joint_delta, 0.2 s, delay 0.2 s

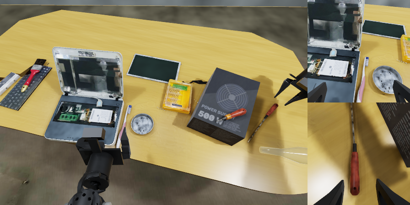R joints -57 -45 77 41 -20 51 93, 601 -415 68, -37 47 -80, 76 65 3, 43. L joints -32 2 2 -125 5 26 1, 440 234 152, 92 -2 -39, -1 -100 4, 89. Camera 274 111 627, 49 -2 -87, -1 -100 2

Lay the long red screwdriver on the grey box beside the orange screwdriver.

R513501534518520491453501
